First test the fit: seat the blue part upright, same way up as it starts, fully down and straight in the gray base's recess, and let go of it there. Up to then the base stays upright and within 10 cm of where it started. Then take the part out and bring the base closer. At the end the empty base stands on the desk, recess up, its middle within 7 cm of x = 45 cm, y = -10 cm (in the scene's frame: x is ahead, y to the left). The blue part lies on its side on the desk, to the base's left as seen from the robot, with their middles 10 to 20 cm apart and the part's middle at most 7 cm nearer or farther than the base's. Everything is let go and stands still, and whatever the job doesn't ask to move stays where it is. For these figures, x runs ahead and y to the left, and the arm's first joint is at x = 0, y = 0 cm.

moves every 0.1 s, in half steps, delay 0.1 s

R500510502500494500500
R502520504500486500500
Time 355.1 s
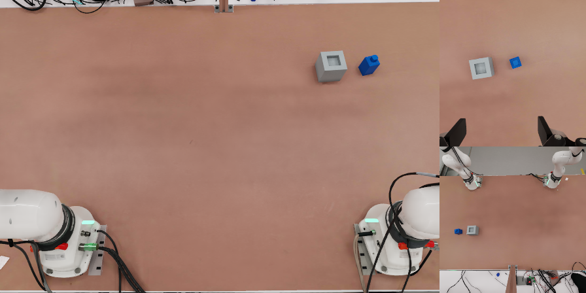C569 R641646422498600501600502492090e636594304

R504546510500466500500
R506570516500452500500
R510594520500436500500
R512610522500428498500
R514616520500422498500
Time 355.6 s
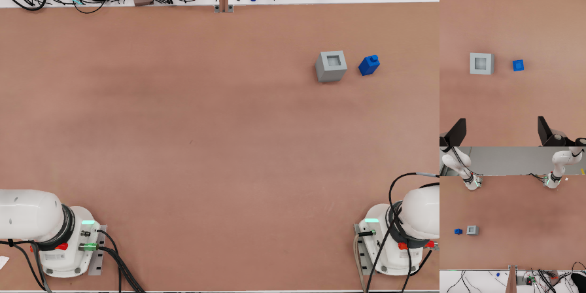C569 R641653424498600500599502513090e636595305

R516616520502420498500
R516612518502420498500
R518610518502420498500
R516608518502420498500
R516608518502420498500
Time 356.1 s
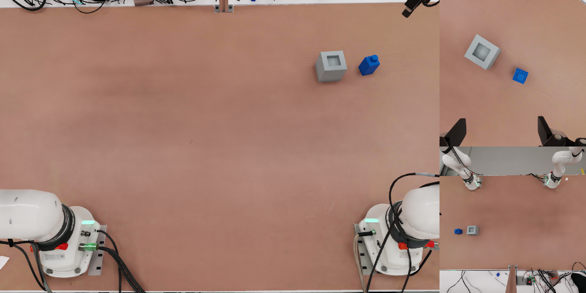C569 R642675428498600499580503560090e637596310

R516610520502418496500
R514610520502418496500
R514610520502418496500
R516610520502418496500
R516610522502418496500
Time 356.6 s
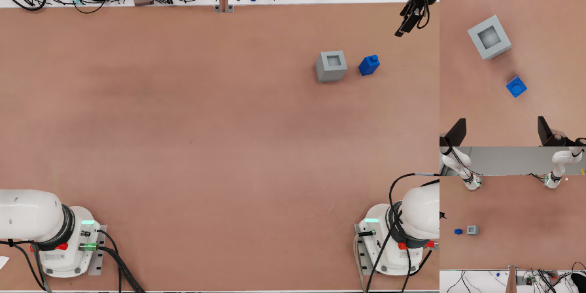C569 R644698433498600499535502594090e637600318

R518610522502418496500
R516620520502426496500
R514630518502434496500
R512628514502452496500
R508622508500466498500
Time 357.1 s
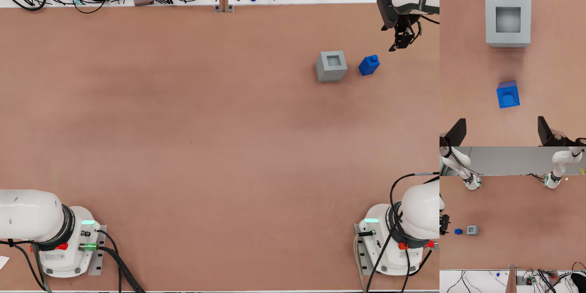C569 R646721436499600499489501599090e639606327

R506590506500480498500
R506562504502488498500
R506528502502492498500
R506506502502494498500
R504494500
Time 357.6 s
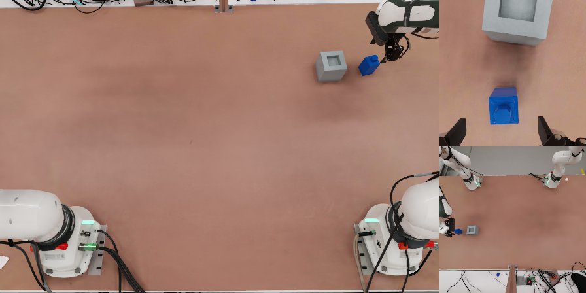C569 R647737437500600499478501598090e640612334

R504492500
R506492500
R506492500
R506492498
R504492498
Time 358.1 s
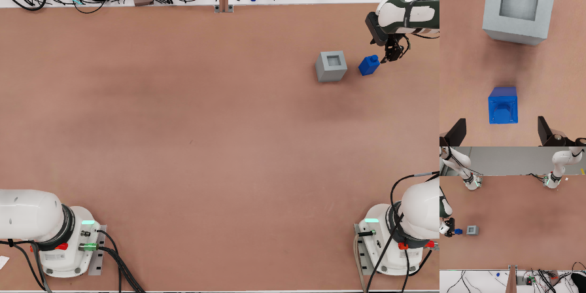C569 R647737438500600499477501597090e640612334

R502494498
R498494496
R498498496
R498500494
R500502494
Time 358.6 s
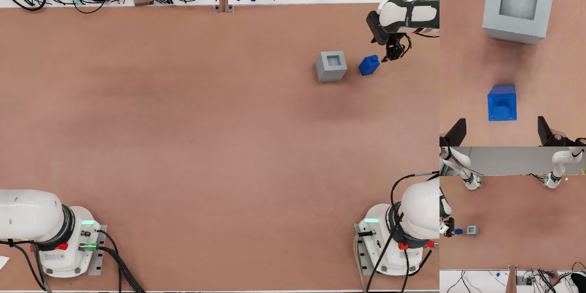C569 R647736438500600500476500597090e641612334

R500502494
R500500494
hold
hold
hold
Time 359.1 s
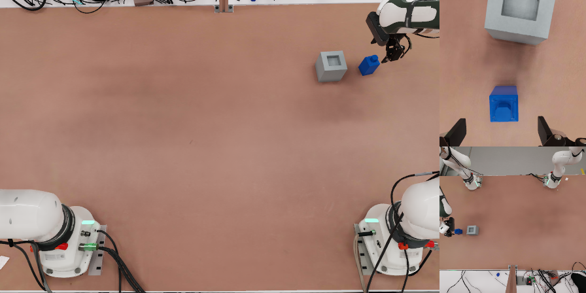C569 R647737437500600499476501597090e641611334

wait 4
R500518502
R500536502
R502572502500500500486
R502602506500498500486
R502604510500500500480
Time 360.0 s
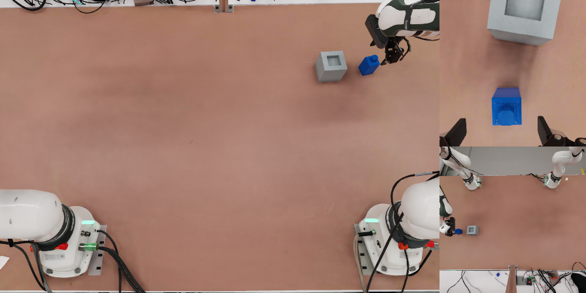C569 R647738436500600499476501597090e641611334

R504594514500500500493
R504562516500500500494
R506534518
R506514520
R506506522
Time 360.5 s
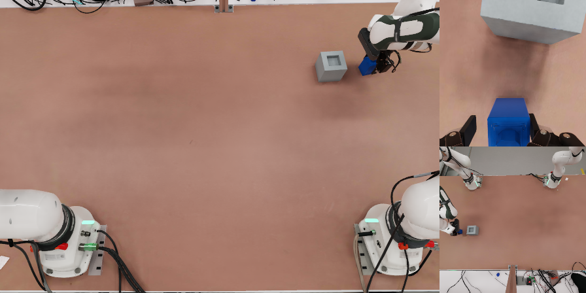C569 R646752435500600499476501597070e641617339

R506506520
R506508518
R506510514
R504512510
R502510506
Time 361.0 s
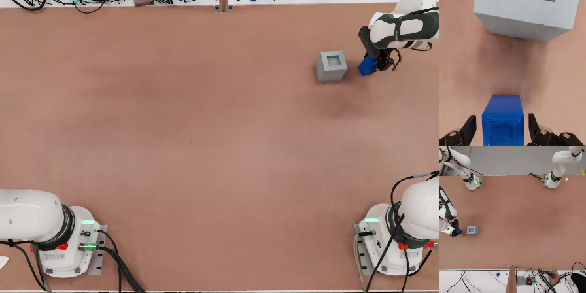C569 R647752437500600500476500597070e642617340

R502506504
hold
hold
R500494496
R498496494
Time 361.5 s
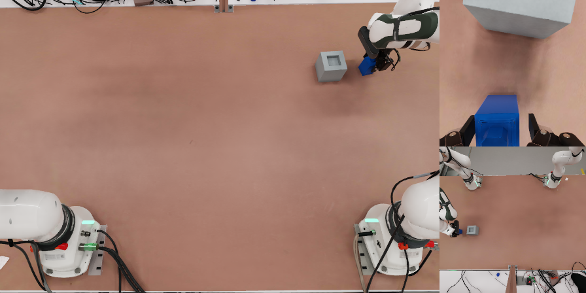C569 R647754438500600500476500597070e642619341

R498496494
R498496494
R498496494
R498496494
R498496496
R498496496
R498498496500500500460
R498500496500500500460
R498500496500500500460
R498500496500500500460
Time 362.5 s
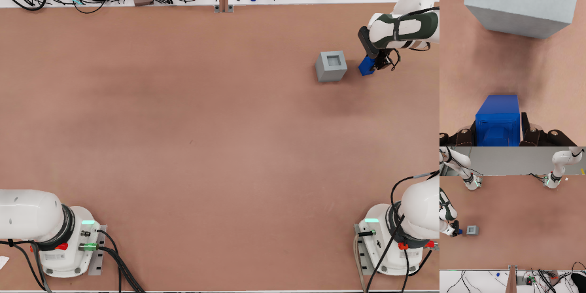C569 R647754438500600499476501597050e642619341

R498502496500500500460
R498502496500500500460
R498502496500500500460
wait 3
R498486498
R498472498
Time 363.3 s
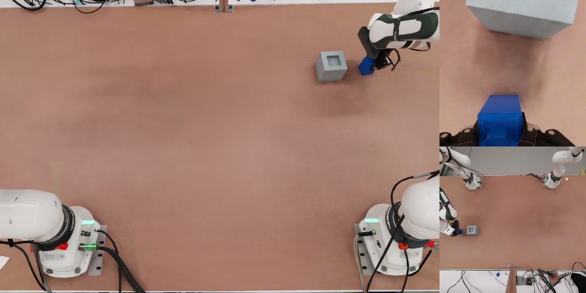C569 R647754437500600499476501597047e642618341

R500432500
R500394500
R494354500
R488330500500502500490
R452340498498508496490
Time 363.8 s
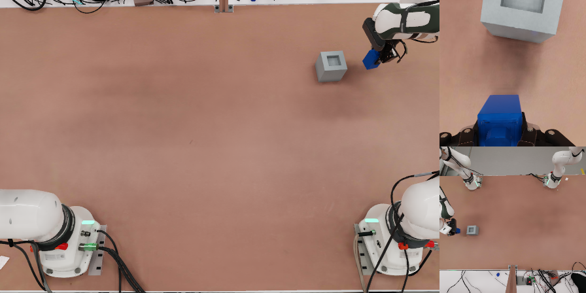C569 R647743437501600499475501597047e641614337

R418362498494512492490
R376418499490518486490
R348466503488520484490
R338504509486520484490
R342524513486520484490
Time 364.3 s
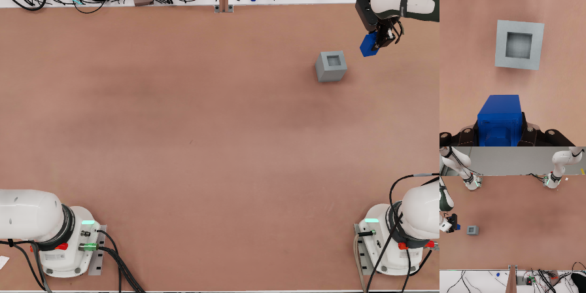C569 R629718433508599493485508599047e634606327

R376546523488518488490
R406564532490514490490
R448566534494510496490
R476562534496506498490
R492540530
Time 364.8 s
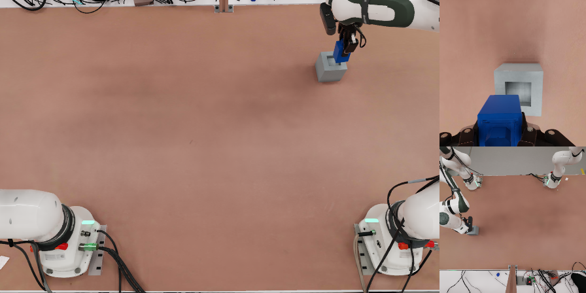C569 R609725431514598486495515599047e626611333

R494522530
R494508528
R494504528
R494504526
R496506524
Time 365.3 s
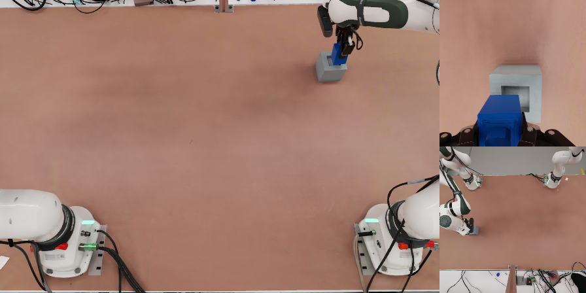C569 R608728432514598485496516599047e626614336

R496508520
R496508514
R496508508
R498504502
hold
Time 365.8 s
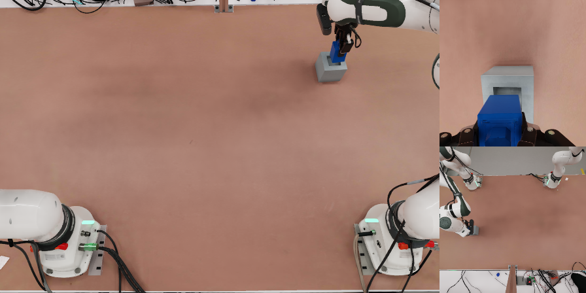C569 R608730436514598486496515599047e625616338

R498496496
R498494496
R498494496
R500496496
R500496496
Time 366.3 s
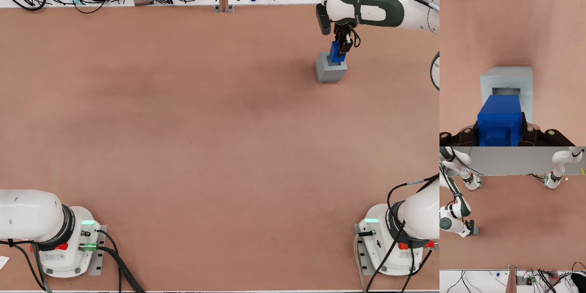C569 R608730436514598485496515599047e625616338

R500496496
R500496496
R500496496
R500506494
R502514492
R502522492
R500528492
R500526496
R498526500
R498522504
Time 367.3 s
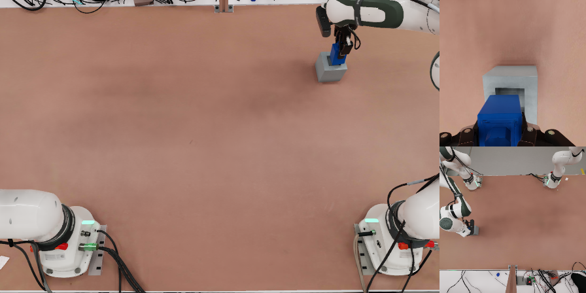C569 R608731434515598484496517598047e625616338

R496520506
R496518506
R496518508
R496516506
R498512504
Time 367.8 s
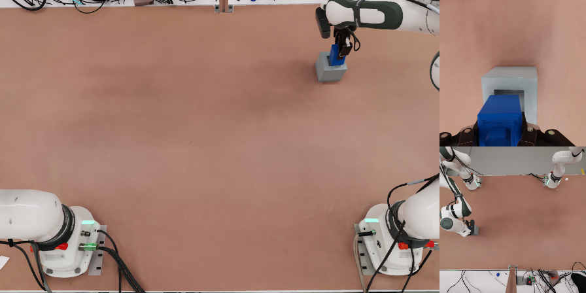C569 R608732434514598485496516599047e625616338

R500506502
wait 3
R496502504
R492502508
R486504512
R482504516
R478506520
R478506522
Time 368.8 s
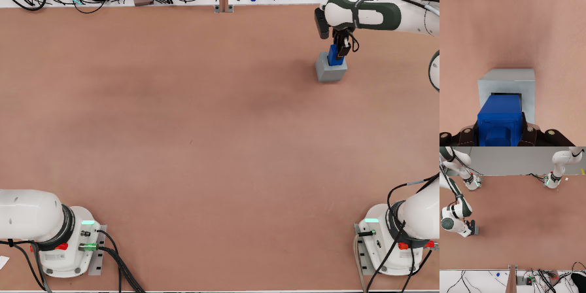C569 R607733435514598486496515599047e625617339

R480508520
R484504518
R488500516500500502490
R490498514502500504490
R492500510506500508490
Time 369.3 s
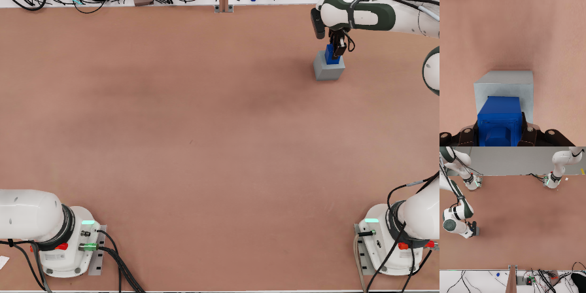C569 R605736437514598486496515599047e624619341

R492502508510500512490
R496502502512500516490
R500498492512502520490
R500498484510500520490
R500498478508498520490
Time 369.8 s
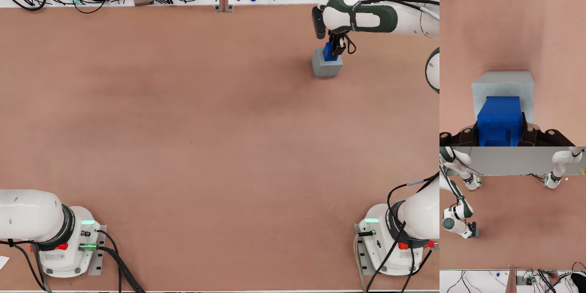C569 R604737441509599494496507600047e625618340

R498498476506498518490
R498500476506496516490
R498502476502496514490
R498504476500496512490
R498504476498498510490
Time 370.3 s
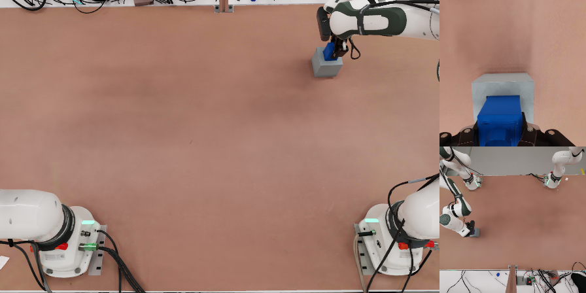C569 R605738441502600500496500600047e627615337

R498504476496498508490
R496504476496498506490
R496504478496496506490
R496504478496496506490
R498504478496498506490
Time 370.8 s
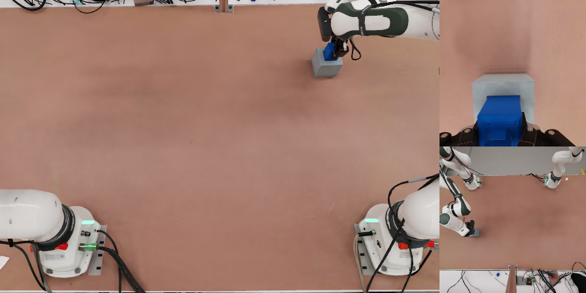C569 R605737440501600501496499600047e628615337

R498504480
R498504486
R498504490
R498504494
R498504494
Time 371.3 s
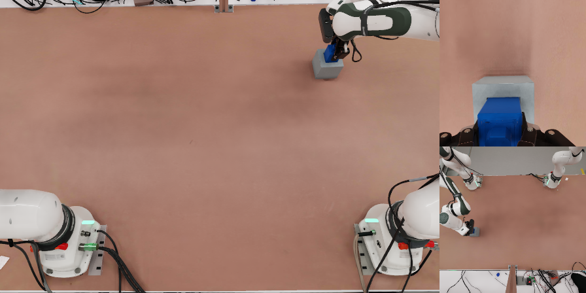C569 R605738438499600500495500600047e629614336

R498504496
R498502496
R500502496
R500502496
R500502498
R500502498
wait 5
R500500498498500500538
R500498498498500500538
R500498498498500500538
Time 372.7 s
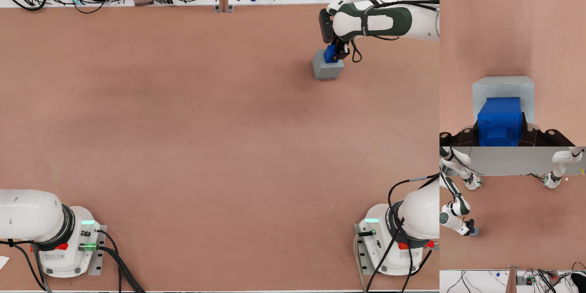C569 R605738437498600499495501600051e629613336

R498494502500500500530
R496482514502500508517
R496474522504500514500
R496468524504500532500
R498464526504500546500
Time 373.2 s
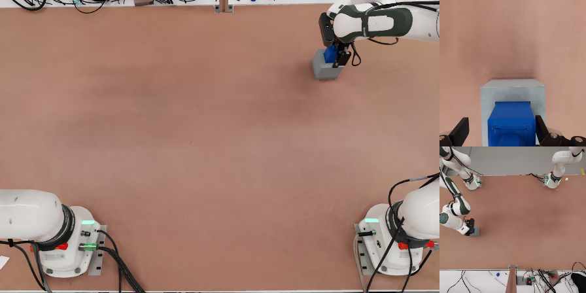C569 R604740434493600496495503600085e631613336

R502464526504502554500
R506466526504502558500
R502472524504502558500
R496480522502502558500
R490488522500500556494
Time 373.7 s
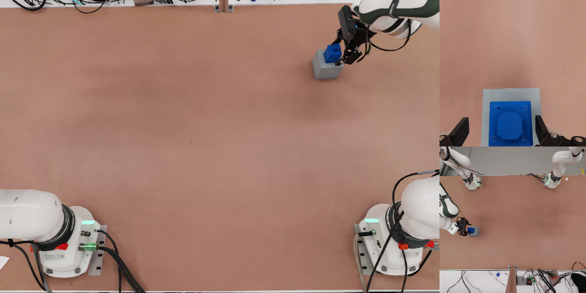C569 R604737435459591497495501600085e642614336

R488494524500500554494
R488494530500500544493
R490490534500500534500
R492486536502498522500
R490480536502498512500
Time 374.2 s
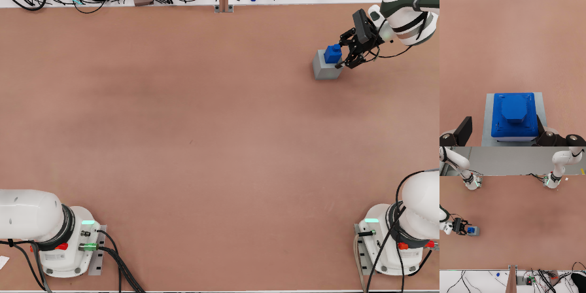C569 R604739433435576496496502600079e653618338

R492478534502498506500
R492476532
R496478530
R500484528
R500492522
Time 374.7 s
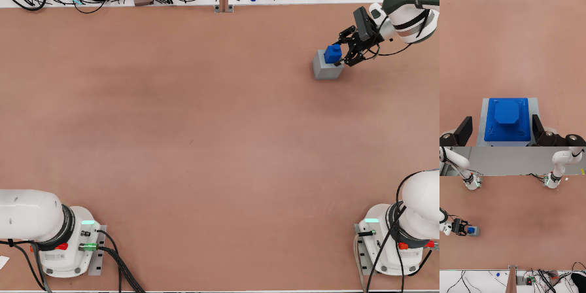C569 R603737436433574496495501600078e654620339

R500500514
R500504506
R500506500
R500504498
R502500496
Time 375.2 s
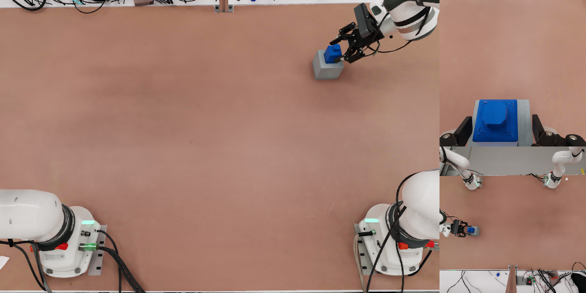C569 R603736438431573496495500600078e655621340

R504500498
R506500498
R508500496
R506500496
R504498496
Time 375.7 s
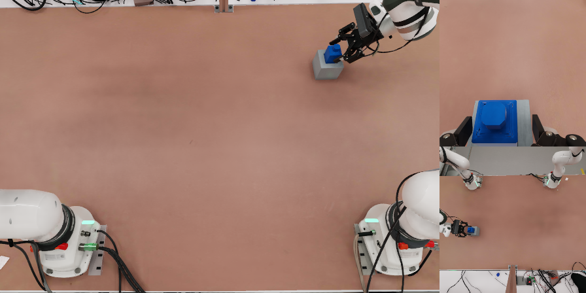C569 R602736438432573496496501600078e654622341

R504498496
R502498496
R502498496502500498460
R504500496502500498460
R504500496500500498460
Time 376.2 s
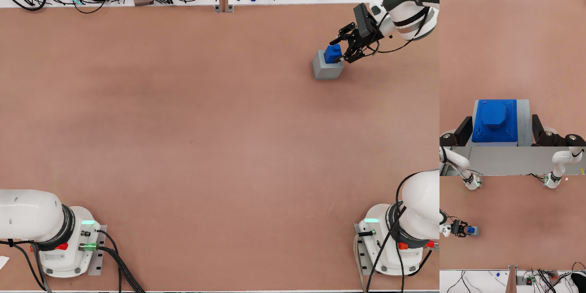C569 R603736438432573496496501600069e654622341

R502502494500500498460
R502504494500500500460
R500504494500500500460
R500504496500500500460
R500504496
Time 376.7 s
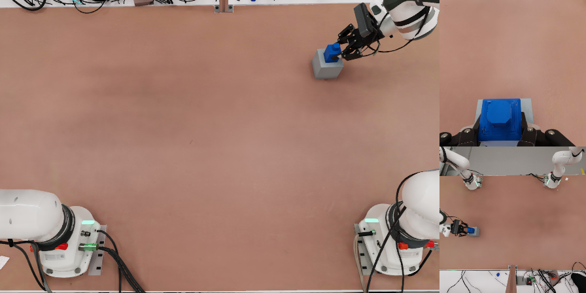C569 R603736438432573496495501600047e654621340

R500504498
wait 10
R500490500
R500476500
R500452500
R500426500
R504396490500500492490
R504372480500500484490
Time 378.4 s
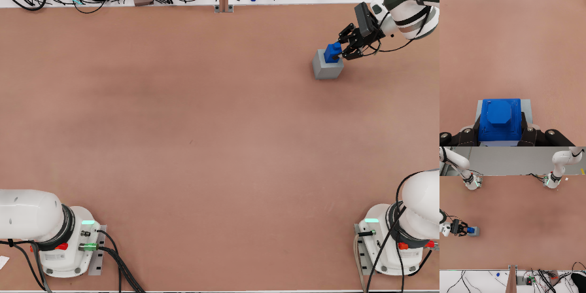C569 R603734438433574497495500600047e653619338

R512400452500500458490
R518438426500500436490
R518476406502500420490
R518498402504502414490
R522504402506502412490
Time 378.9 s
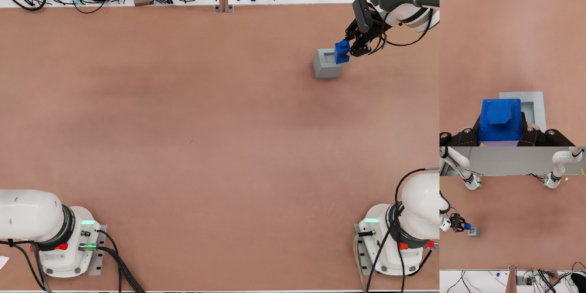C569 R607724429460591496494502600047e644607327

R526504408506502414490
R532502414508502416490
R532500418508502416490
R532500422510502416490
R534498422508504416490
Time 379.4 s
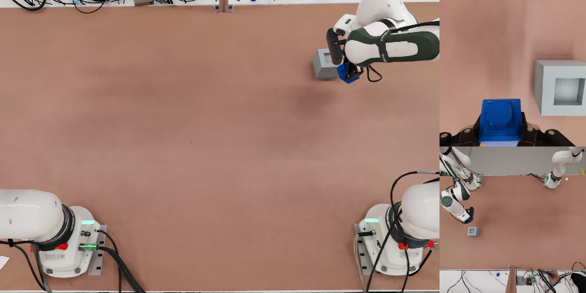C569 R612730410516599499494502600047e632599316

R534502428508504418490
R532506436508504420490
R526526456508504432490
R520548472508504444490
R514564492506504460490
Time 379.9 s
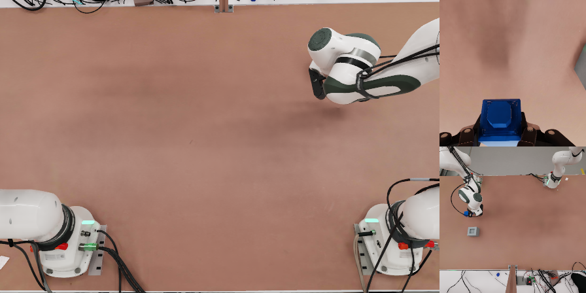C569 R617735393561579502494502600047e623601317

R512572506504504470490
R508564520504504480490
R504556530506504484490
R498542536508504488490
R496534536508504490490
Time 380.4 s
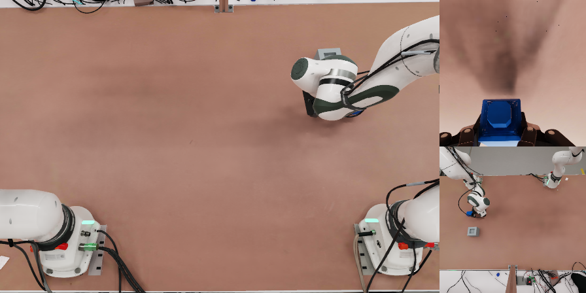C569 R620750387571570501495504600047e618609328

R494522536508502492490
R494512536508502494490
R492508536508502494490
R492506536508502496490
R492508536508502496490
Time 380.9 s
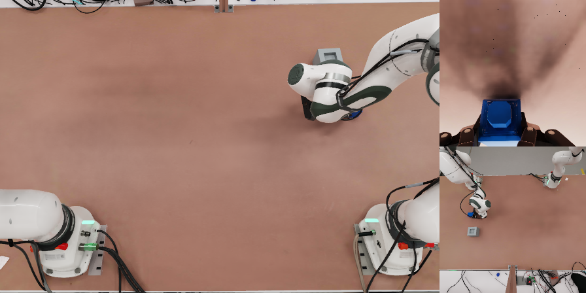C569 R620756387572569500495504600047e617613332

R492508534508500496490
R492506534508500496490
R492502534508500496490
R492502534508502496490
R494500534508502496490
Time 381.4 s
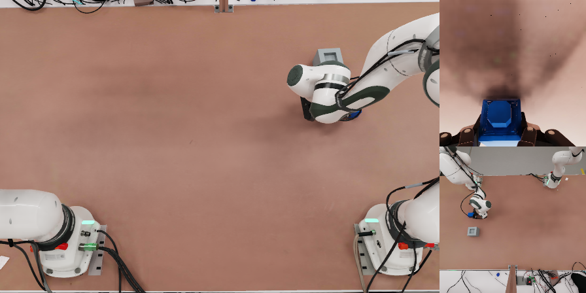C569 R620757388572569501495504600047e616614333

R492500534508502496490
R494500528506502496490
R496500518
R498500508
hold
